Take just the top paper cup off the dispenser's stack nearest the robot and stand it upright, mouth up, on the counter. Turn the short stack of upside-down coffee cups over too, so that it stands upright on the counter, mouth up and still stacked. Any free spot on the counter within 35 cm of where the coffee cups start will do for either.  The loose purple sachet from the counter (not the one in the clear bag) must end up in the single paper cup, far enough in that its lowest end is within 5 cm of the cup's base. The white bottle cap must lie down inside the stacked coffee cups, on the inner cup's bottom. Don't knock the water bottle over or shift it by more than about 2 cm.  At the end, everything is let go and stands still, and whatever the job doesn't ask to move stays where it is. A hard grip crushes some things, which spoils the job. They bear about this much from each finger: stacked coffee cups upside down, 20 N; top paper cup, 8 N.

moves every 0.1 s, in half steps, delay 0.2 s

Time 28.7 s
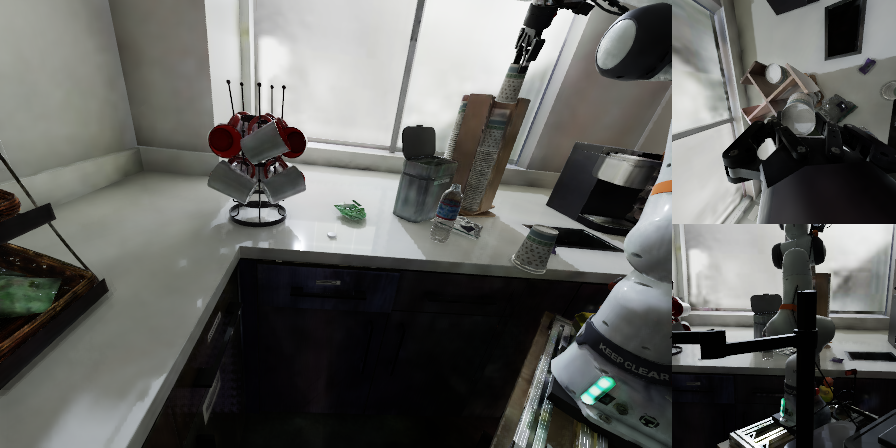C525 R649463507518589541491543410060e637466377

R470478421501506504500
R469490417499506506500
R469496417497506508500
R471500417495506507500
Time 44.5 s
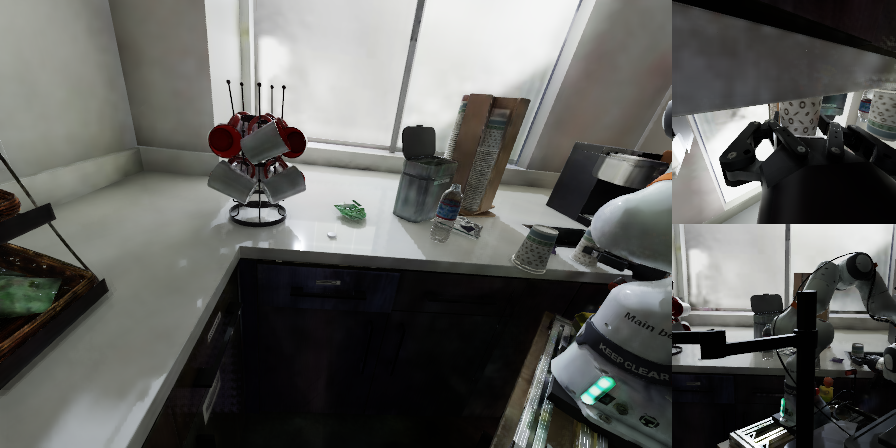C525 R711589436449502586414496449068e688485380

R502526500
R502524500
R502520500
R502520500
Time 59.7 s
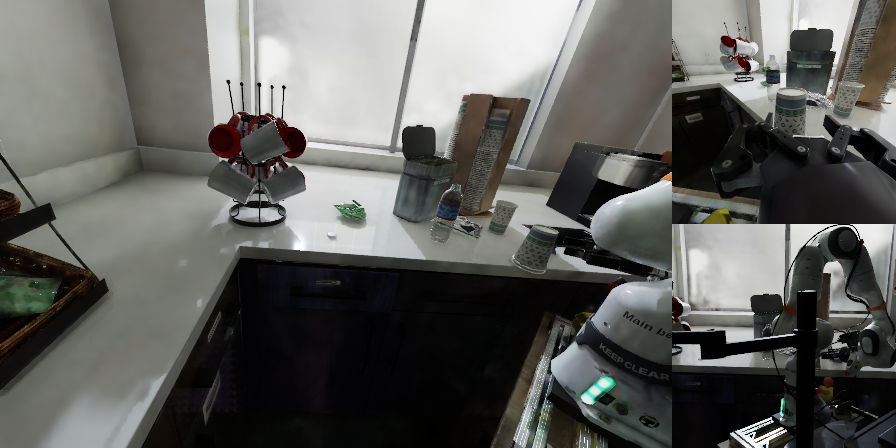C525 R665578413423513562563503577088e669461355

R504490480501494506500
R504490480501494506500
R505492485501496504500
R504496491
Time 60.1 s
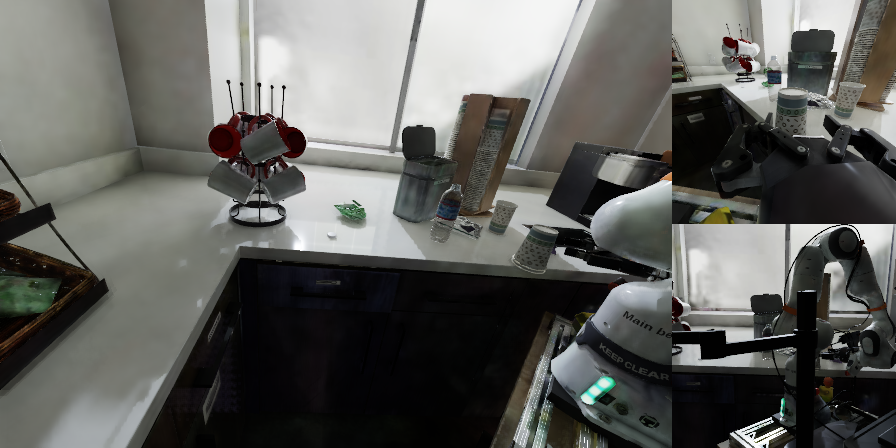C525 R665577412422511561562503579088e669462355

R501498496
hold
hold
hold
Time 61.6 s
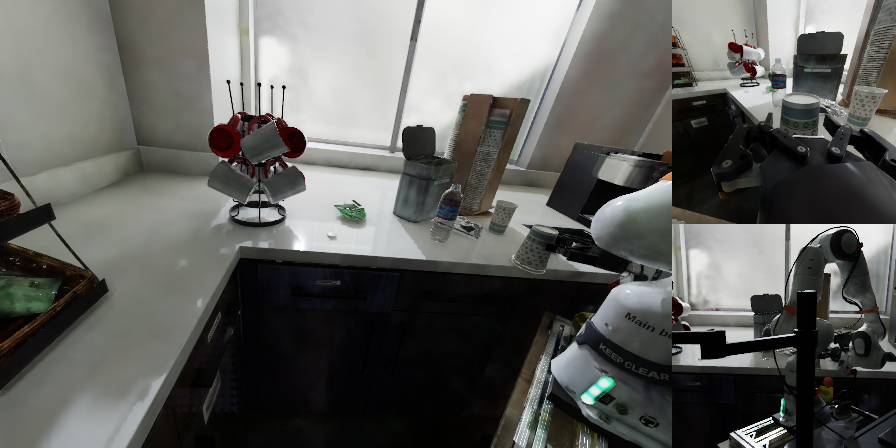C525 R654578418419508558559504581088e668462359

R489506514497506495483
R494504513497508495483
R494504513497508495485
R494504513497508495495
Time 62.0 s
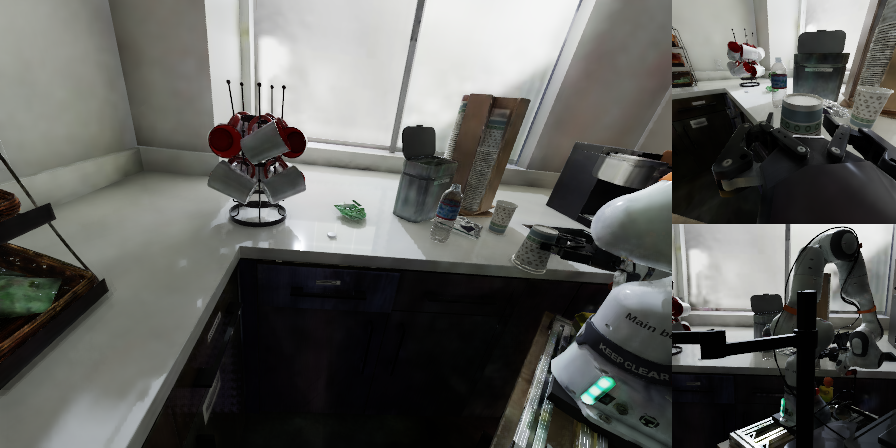C525 R652579419419508558558504581081e667462360

R492500509499506496500
R493498505
R497496504
hold
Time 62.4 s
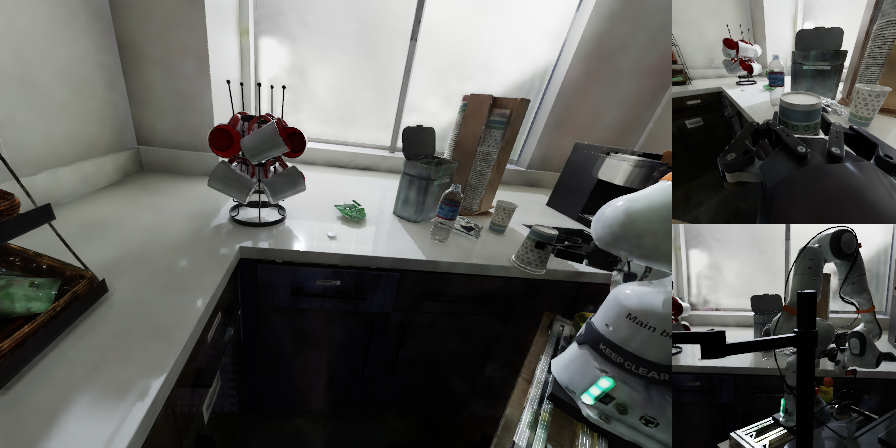C525 R652580420421510560561504579071e667462359

hold
hold
hold
R502510500
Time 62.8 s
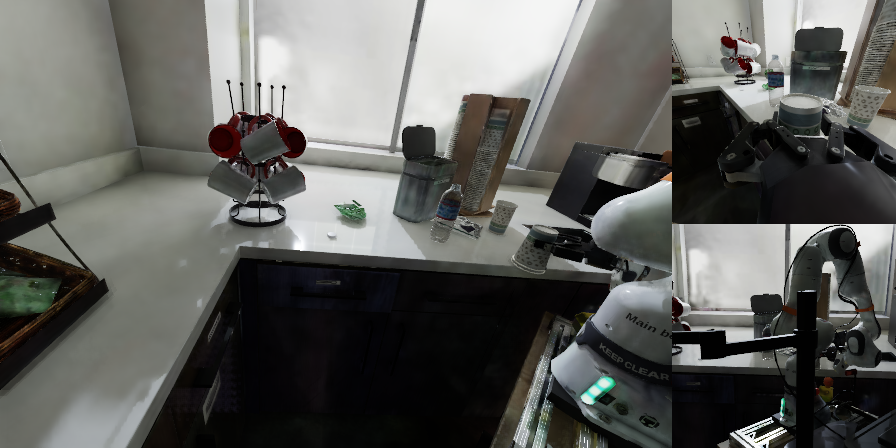C525 R651579421421510561561503579071e665461358

R502516500
R502522500
R500524498
R500528498
R502530498
R502532500
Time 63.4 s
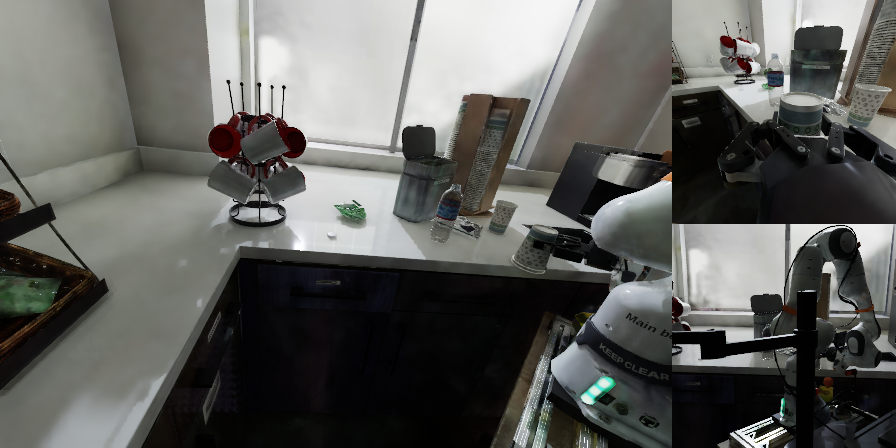C525 R651580421422511561562504579071e666461358

R504530501
R504528499
R504526499
R504526499
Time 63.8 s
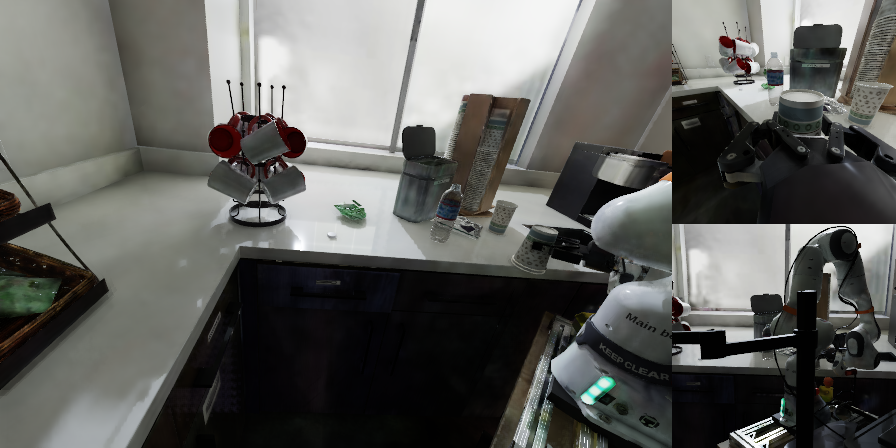C525 R651581421422510562562505578071e666462360

R504524499
R504524499
R504524499
R504524499
R505524497
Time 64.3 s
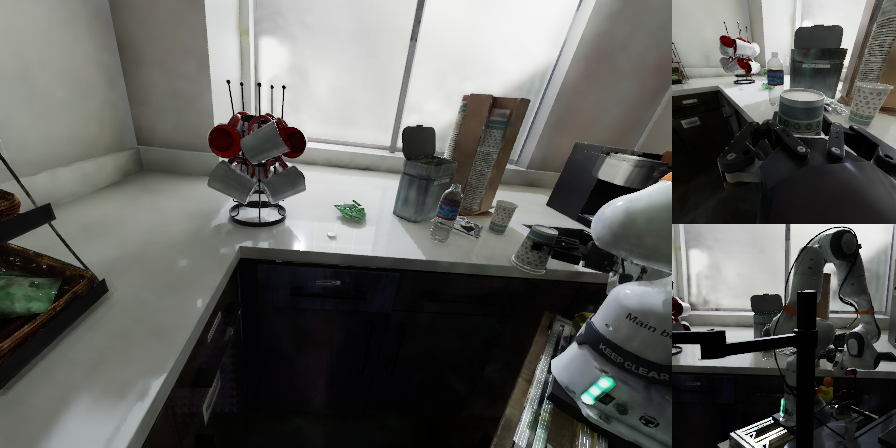C525 R651581421421509561562503579071e667463361

R505522497
R505522497
R505522497
R505520497
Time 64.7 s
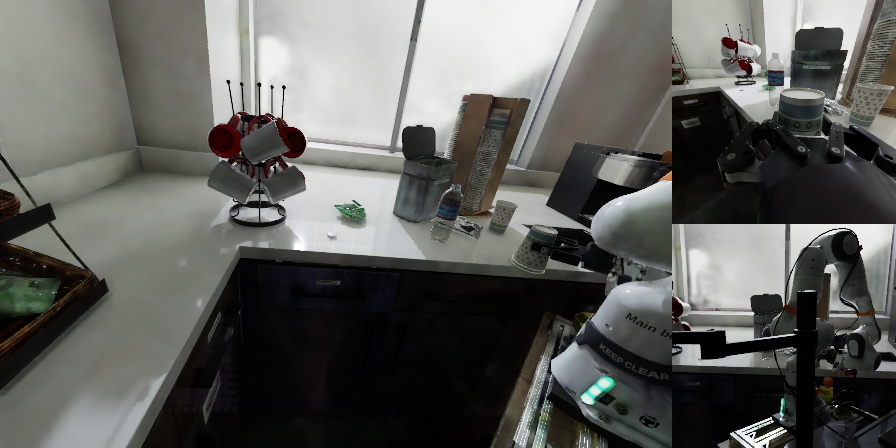C525 R651582421421508561561503579071e668463362

R505520497
R505520497
R505520497
R505520497
R505520497
R505520497
R505520497
R507488497
R507456497
R532440504
R555426510496504499500
R550434505
R563446501497504504500
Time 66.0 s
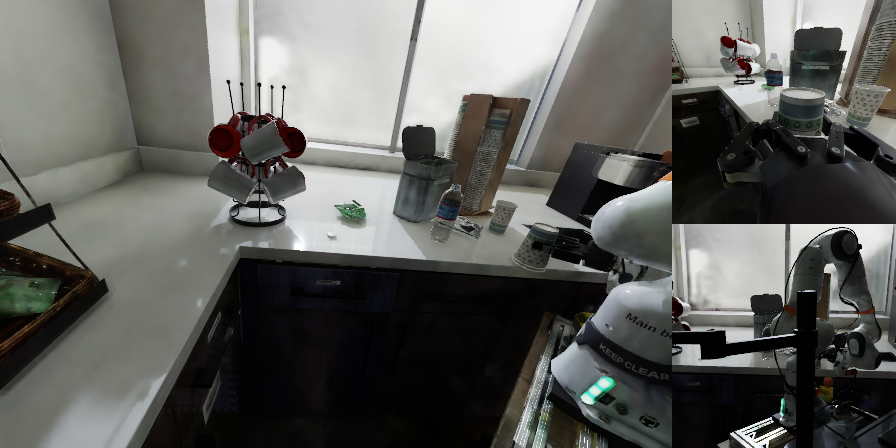C525 R654579423422509561562502579071e667462360

R571458501497506506500
R577464502497506506500
R586464506499508508500
R590468508500510510500
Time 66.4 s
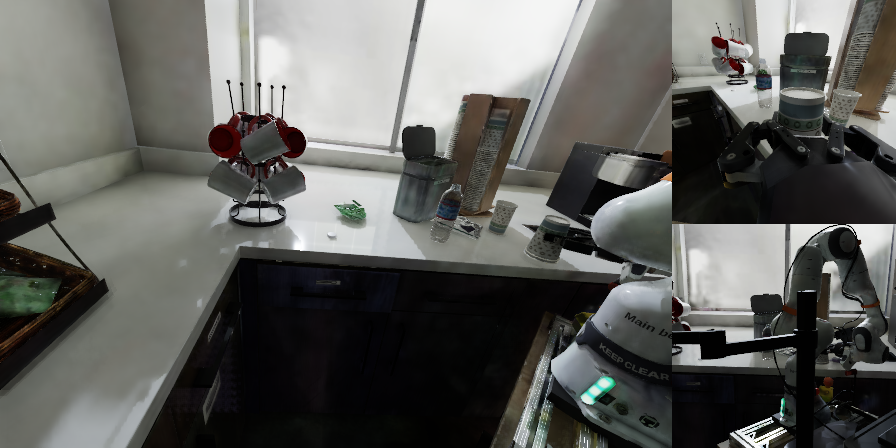C525 R663575426424511565565500576071e666461357

R588472508502510513500
R592474511501514514500
R595474515501516514500
R592474517501516514500
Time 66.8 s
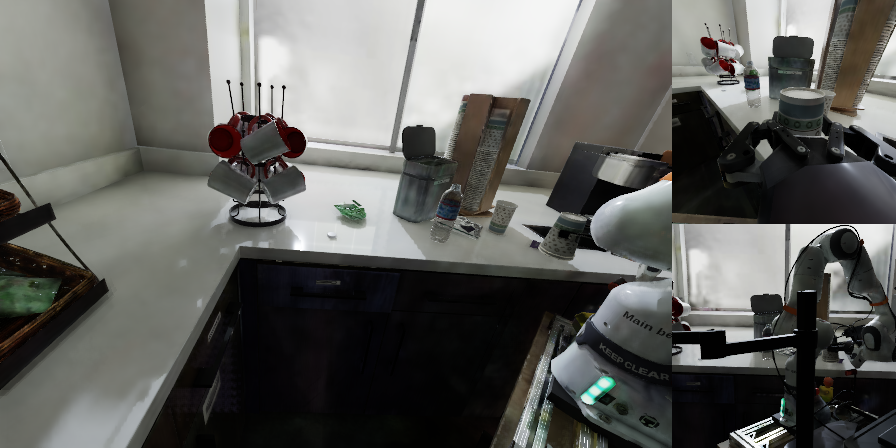C525 R677573429429510570570500572071e670463358

R594472519504518513500
R594470519504520513500
R589470516504520513500
R566472508504514513500
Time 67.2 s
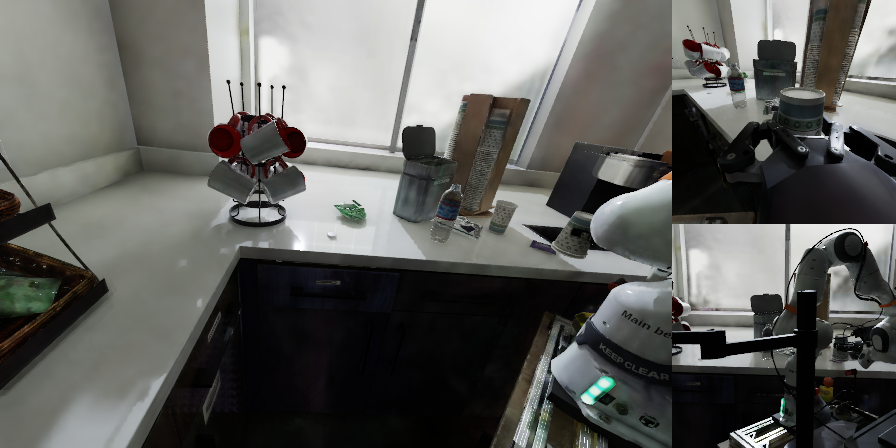C525 R691572433436507576577500564071e674466361

R556472504504512513500
R548472503504512513500
R546472504502512513500
R542472502502510513500
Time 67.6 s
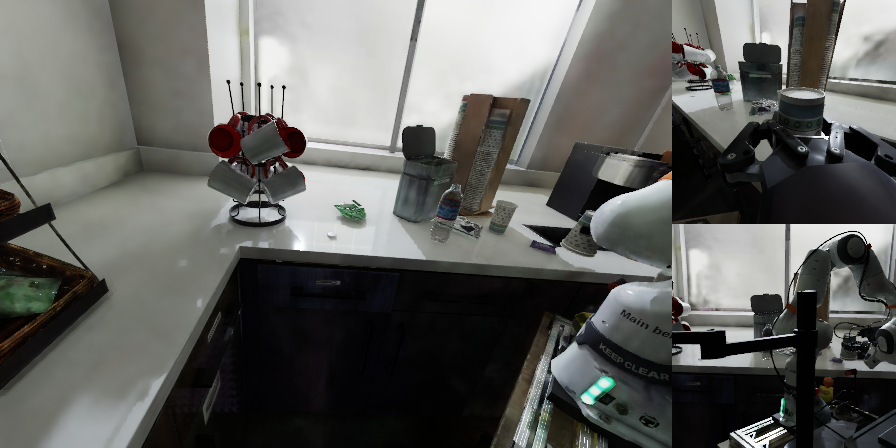C525 R700571436442505581581500558071e677467362

R537472499502508513500
R531472498502508511500
R527472497502508511500
R525472496502506511500
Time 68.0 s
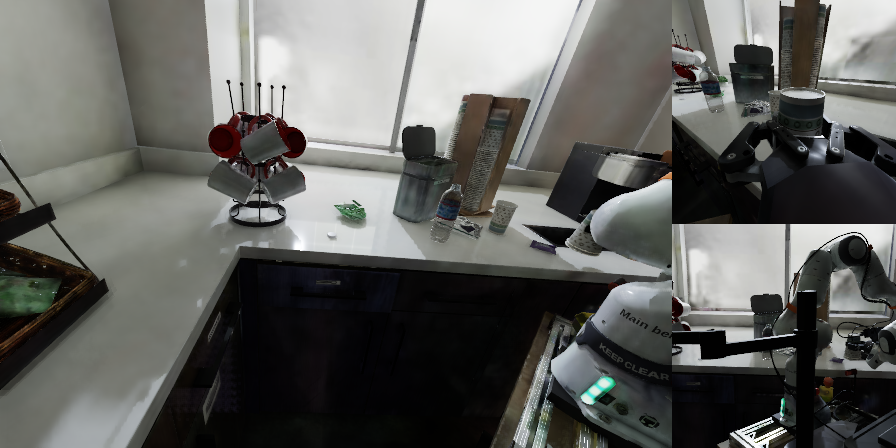C525 R705571437446504584584500554071e679468363

R525472496502506511500
R523474496502506511500
R518474493525502472500
R512476492547500433500
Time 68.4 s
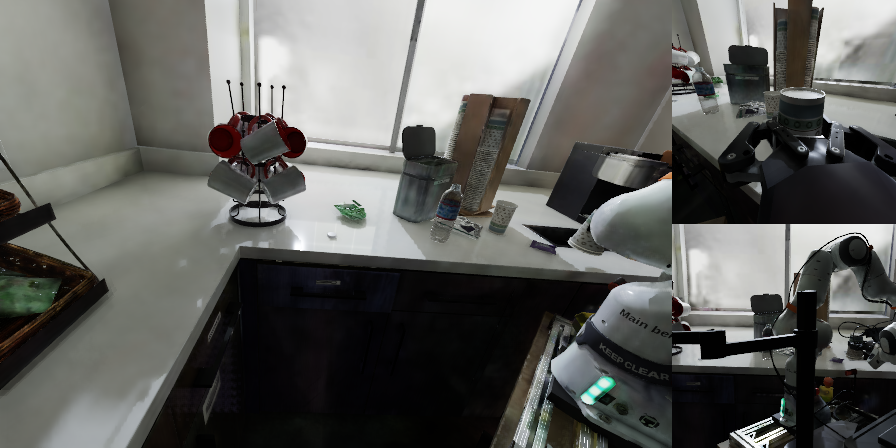C525 R707570438448503586586500552071e679469363

R508476491567498401500
R504478491576498386500
R502478490579498378500
R501478492580498374500
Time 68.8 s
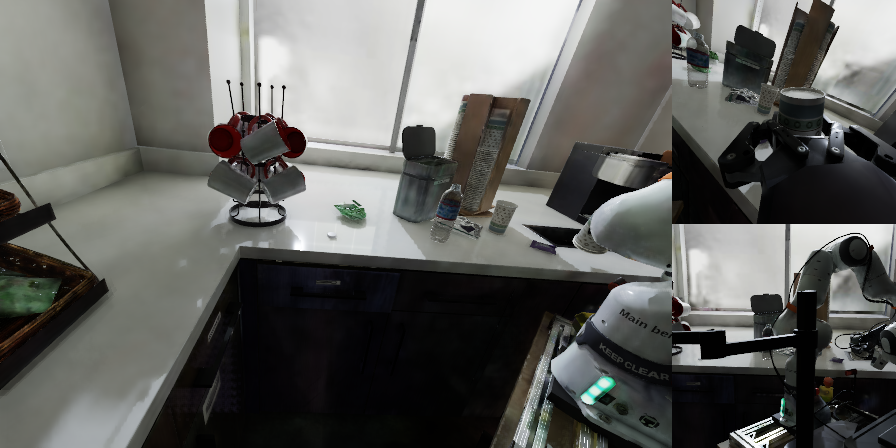C525 R709570438449503586575453546071e680469363

R501478492582498375500
R501478492582498373500
R501478494582498373500
R501478494583498371500
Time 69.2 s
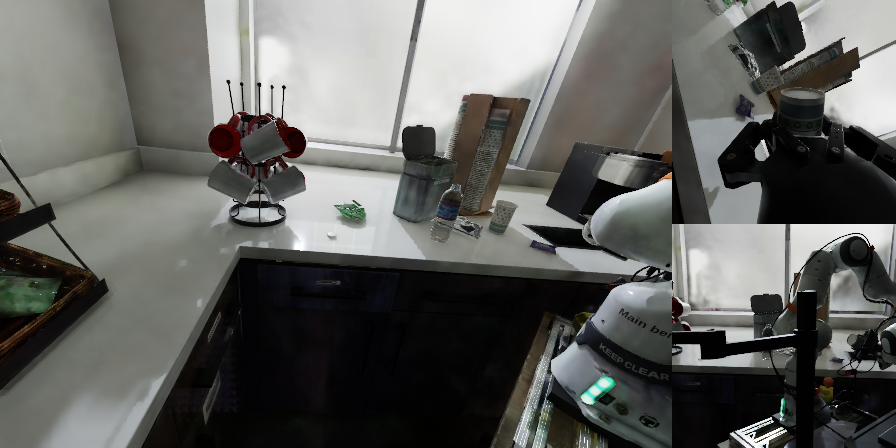C525 R709570438449502586525405517071e680469363

R503480494583500371500
R503480492583500371500
R503480492581500370500
R503480492581500369500
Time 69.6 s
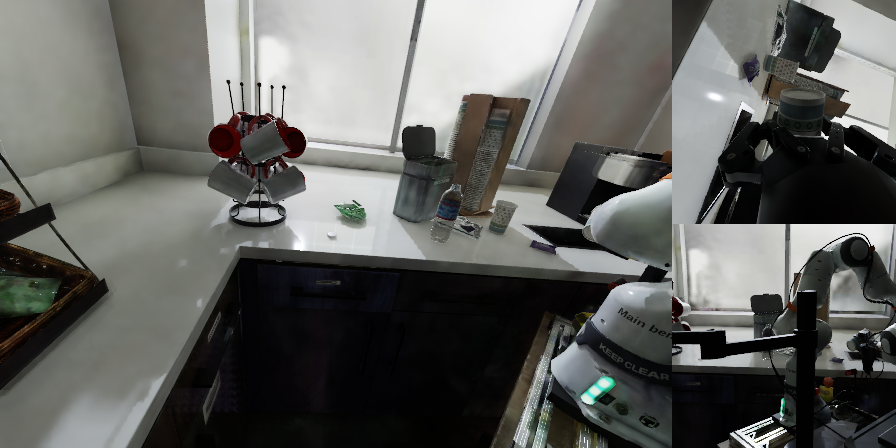C525 R709570438449502586461411478071e681469362

R501480492581498369500
R501480494581498369500
R501478494560498407500
R501478492536500446500
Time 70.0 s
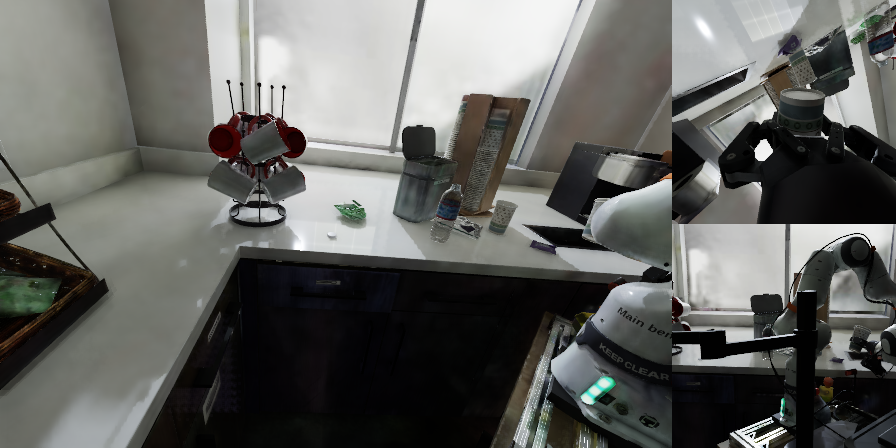C525 R709570438449502586421459454071e681469362

R501480492519500475500
R501480492510500488500
R501480492507500495500
R501480492
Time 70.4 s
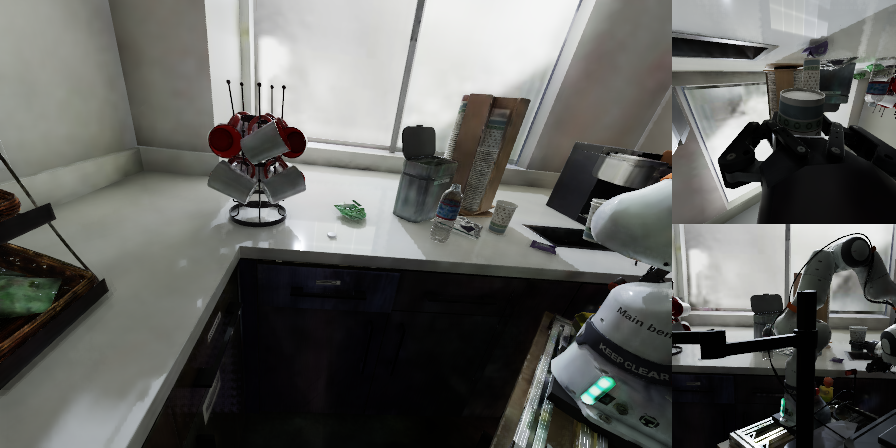C525 R710570439449502586414493450071e681469362

R499480492
R497480493
R497484495
R494488497
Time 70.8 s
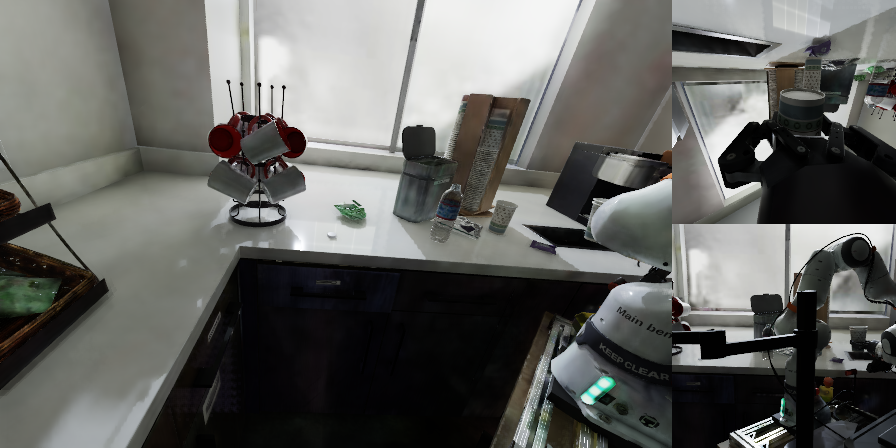C525 R710569438450501586414496450071e681469361

R492494497
R492498497
R493502495
R493502495
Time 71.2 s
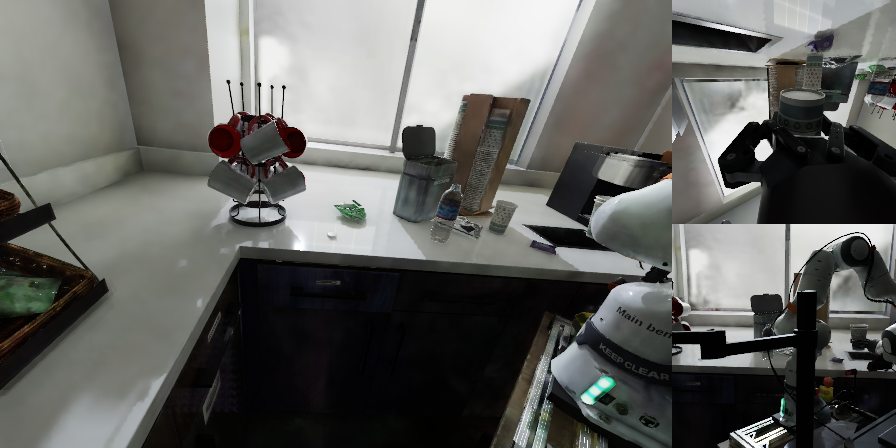C525 R711567438450500586414497450071e681469360

R497502495
hold
hold
hold
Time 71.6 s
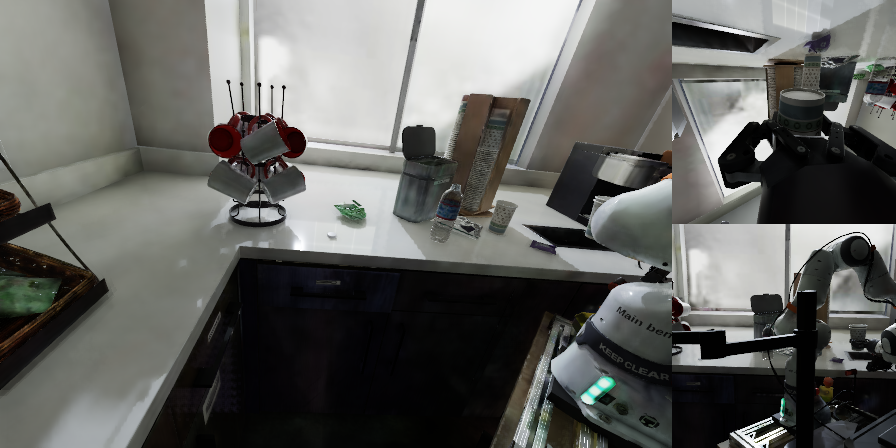C525 R709567438449500586414496449071e681469360

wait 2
R503530496
R505558493
R507566493
R507580493
R509580498
R510576502
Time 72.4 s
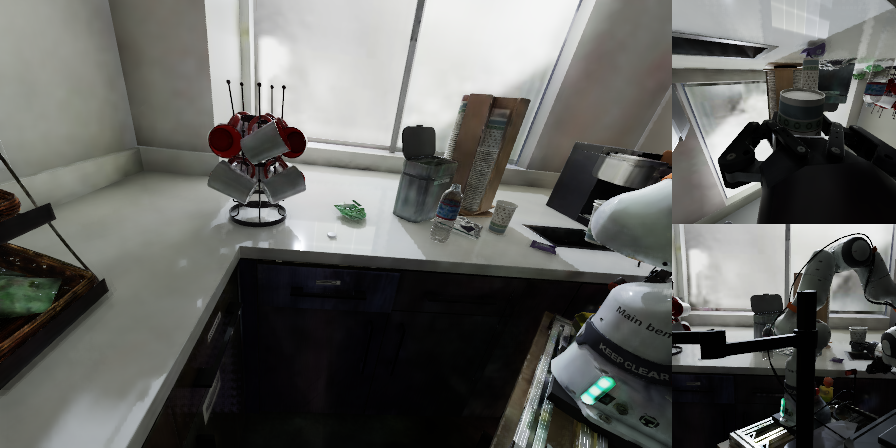C525 R709572436450501587414494450071e683471362

R511558504505498495500
R511550506505498495500
R511544508507498497500
R509540508507498497500
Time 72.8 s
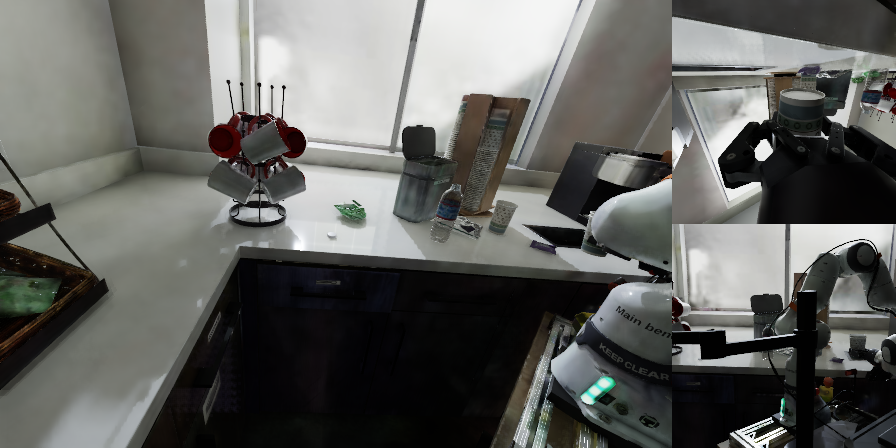C525 R709579435450502587414493450071e687474364

R509538508507498497500
R509536508507498497500
R509534508507500495500
R509534506507500495500
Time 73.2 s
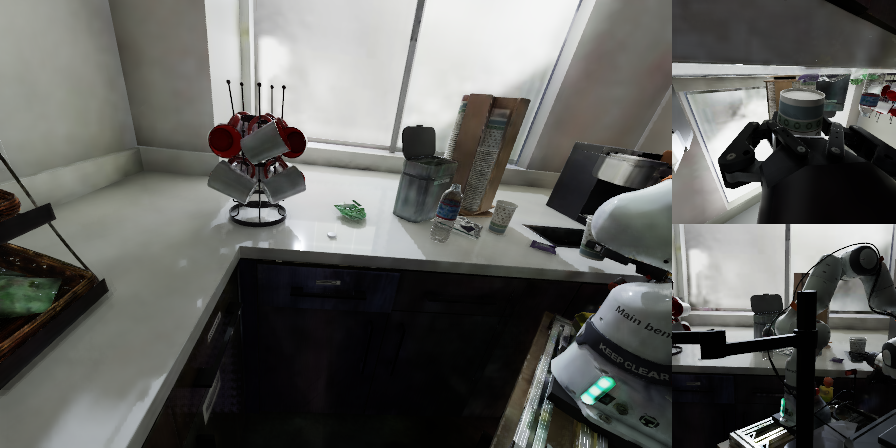C525 R710583435449501586414493449071e690477366

R507534505505500497500
R507530507505500497517
R507524507507500497517
R509520508507500497515e522522504
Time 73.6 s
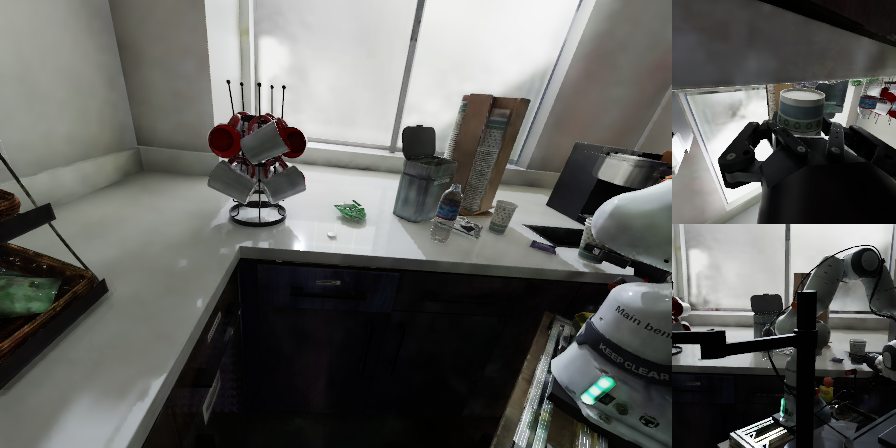C525 R710586435449502586414493449072e691478367

R509518508507500497505
R509518506505500495500
R507520505505500495500
R505518505
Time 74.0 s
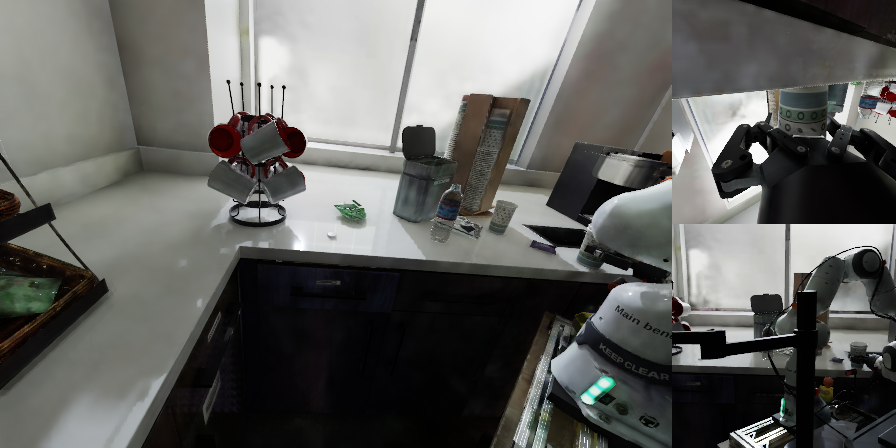C525 R710586435449501586414494449089e692479367

R503514505
R501508504
hold
R502496500
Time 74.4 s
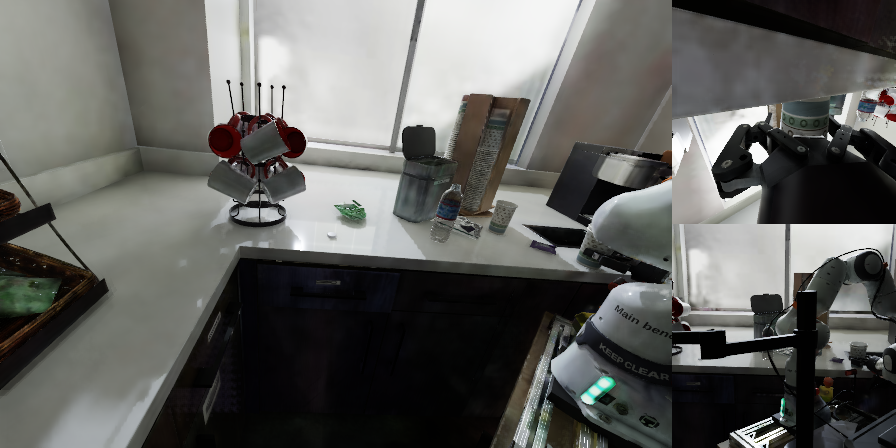C525 R710589436449501586414496449089e694481367

R502494500
R502494500
R502494500
R500496500
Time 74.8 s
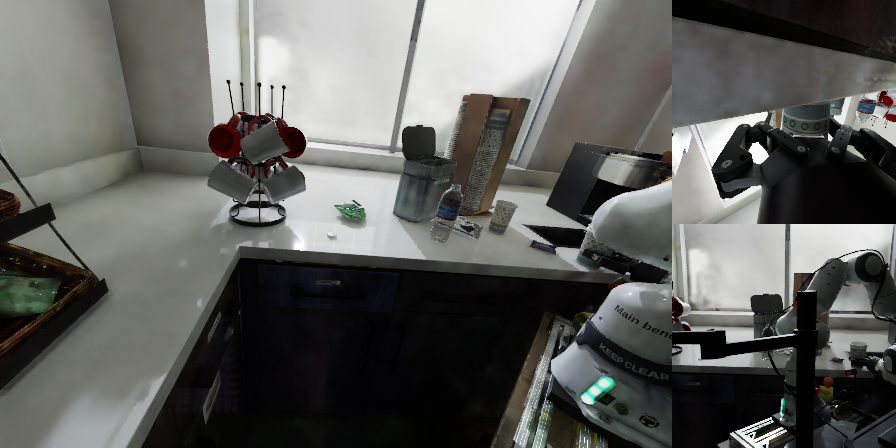C525 R711589436448500586414497449089e695482368

R500496502
hold
hold
hold
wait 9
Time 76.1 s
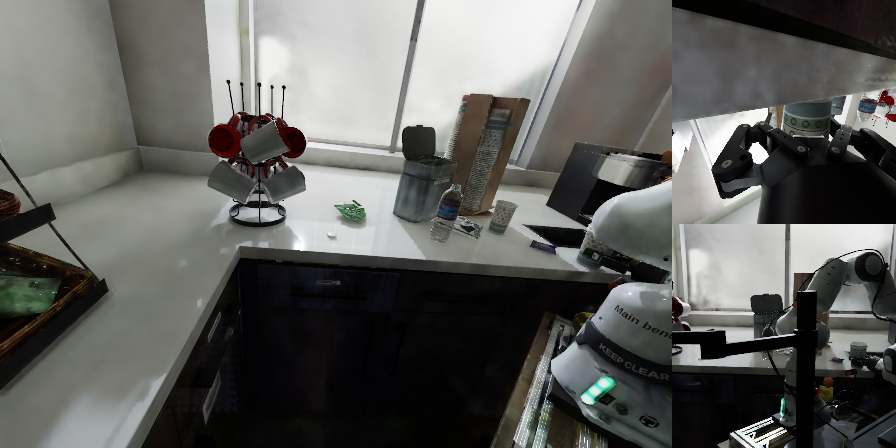C525 R711588436449500586414497449089e694482368

hold
hold
R515484474496512499500
R527466450494524499500
R531436443483534493500
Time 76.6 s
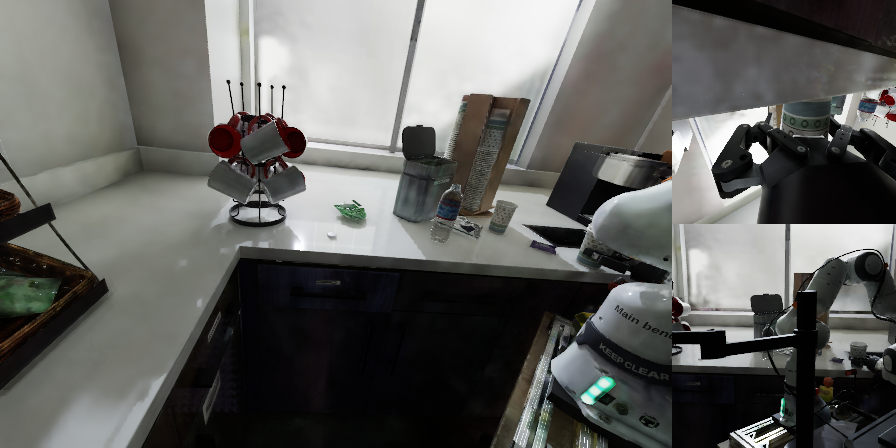C525 R711588436449499586414497450089e693480366

R527408444474540489500
R513388464464540487500
R497376483460538486500
R482378499457536488500
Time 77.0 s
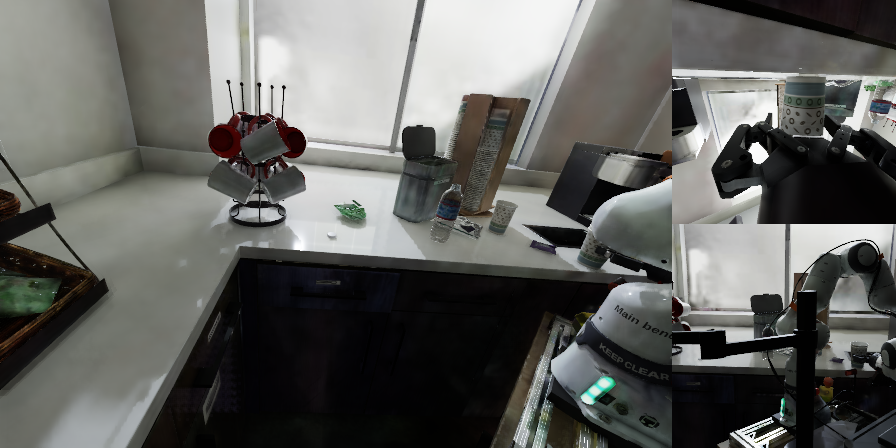C525 R716581429465510593406496465089e681470357

R476386508457534490500
R467380514459530488500
R463372522461524489500
R455388524463508481475
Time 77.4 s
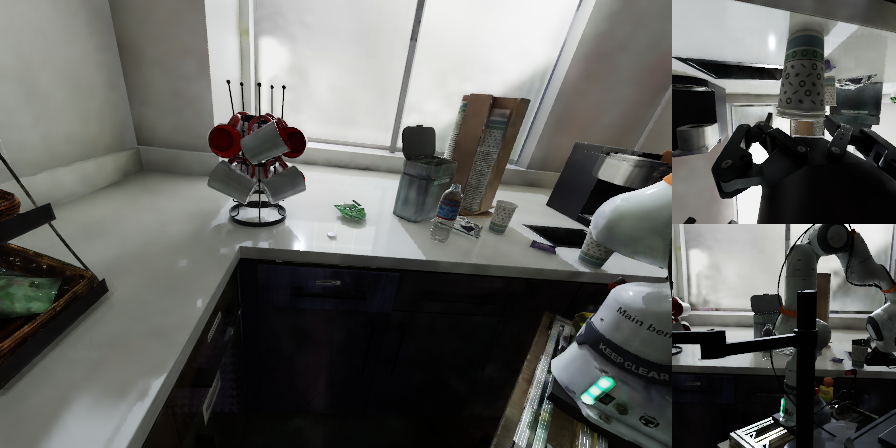C525 R715566430481533592402495481089e654457339

R451414525460492476475
R454450520458480472478
R461480521456476472488
R469498523456474472500
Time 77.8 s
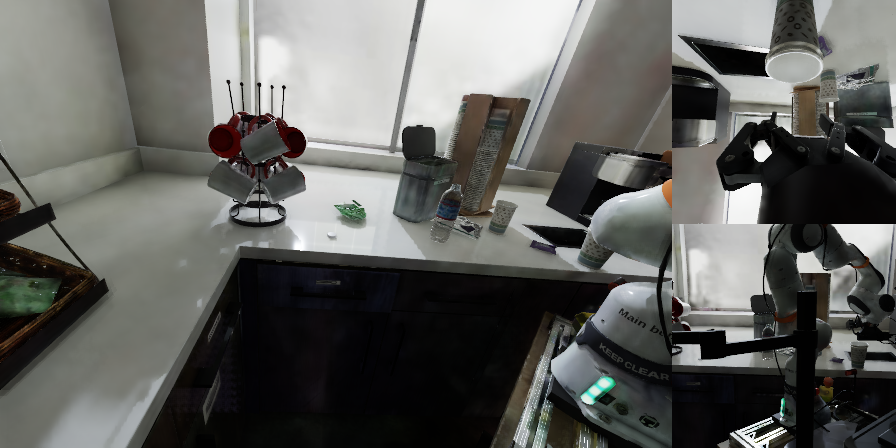C525 R707551435485551584402501482066e633456325

R475506526456472474500
R478508531456472474500
R482510531456472472500
R484512532456472472500
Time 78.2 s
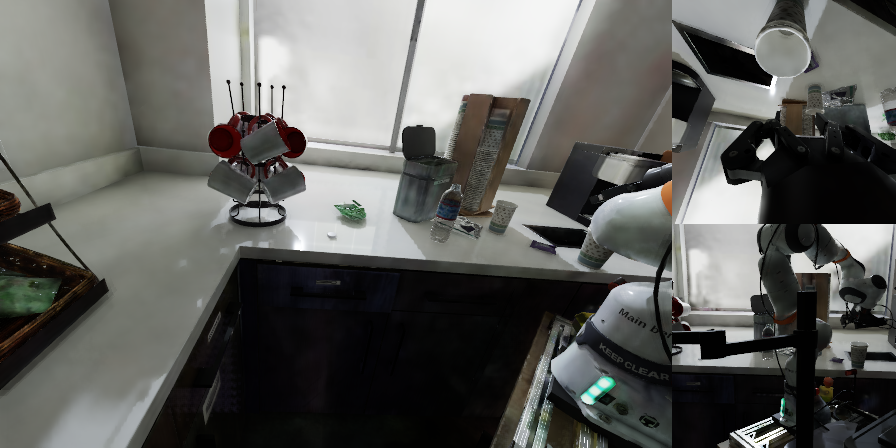C525 R700551438482570569406509467064e627458324

R488516532456472472500
R492522533456472474500
R493526535456472474500
R493530535456472476500
